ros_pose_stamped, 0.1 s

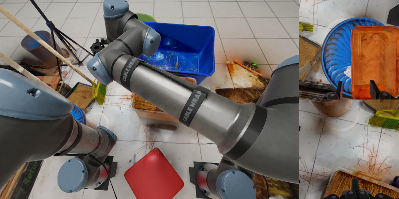R 446 187 516, -5 20 -98, 97 25 0, 0. L 289 622 482, -10 -12 -99, -96 -23 13, 45. Camera 71 -3 1015, 44 5 -89, 6 -100 -3
right_pose: {position: {x: 0.4463, y: 0.1874, z: 0.5165}, orientation: {x: -0.609, y: -0.786, z: -0.063, w: 0.083}}
right_gripper: {position: 0.0000}
left_pose: {position: {x: 0.2891, y: 0.6224, z: 0.4818}, orientation: {x: 0.785, y: -0.615, z: -0.005, w: 0.077}}
left_gripper: {position: 0.0455}

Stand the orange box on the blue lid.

left_pose: {position: {x: 0.2929, y: 0.6266, z: 0.5282}, orientation: {x: 0.785, y: -0.615, z: -0.005, w: 0.077}}
left_gripper: {position: 0.0450}
